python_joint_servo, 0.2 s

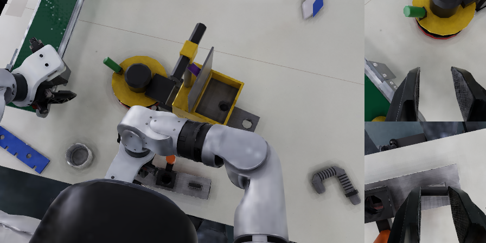R joints -85 -6 92 18 7 1 69, 157 78 56, -31 7 -95, 22 98 0, 26. L joints -14 62 8 -12 -13 57 -64, 277 244 129, 42 -39 -82, -67 -74 1, 32. Camera 83 -36 761, 27 7 -96, 24 -97 0
right.servo_j([-1.489, -0.110, 1.601, 0.313, 0.125, 0.022, 1.197])
right.gripper.move(0.026)
left.servo_j([-0.251, 1.082, 0.140, -0.216, -0.228, 0.997, -1.126])
left.gripper.move(0.032)

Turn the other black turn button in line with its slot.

right.servo_j([-1.527, -0.057, 1.629, 0.391, 0.073, -0.135, 1.234])
right.gripper.move(0.019)
left.gripper.move(0.030)
